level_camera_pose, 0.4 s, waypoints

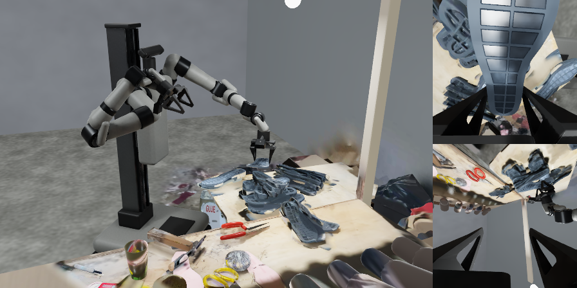R -118 410 1541, 75 62 -23, 32 -4 95, 89. L 207 692 1681, -3 99 -17, -97 2 26, 63. Camera 861, 0 34 94, 100 0 0
R471603635575562477532496595089 L552673670497599483403502526063

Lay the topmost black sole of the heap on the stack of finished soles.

R471603635575562477532496595090 L528674691503600501419502559022
